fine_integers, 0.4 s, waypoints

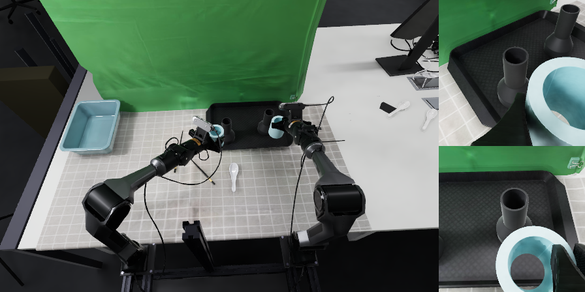R 445 -298 204, 77 -1 -64, -2 -100 0, 11. L 392 -10 204, 68 -54 -50, -62 -78 0, 63. Camera -146 -21 950, 55 0 -84, -4 -100 -2
44481,-29815,20393,28405,-246,13256,1099,39160,-975,20450,23291,-8204,13476,6265

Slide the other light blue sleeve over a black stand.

37027,-29976,14032,28771,-183,12487,0,44504,-2655,20207,21820,-7103,15686,2228
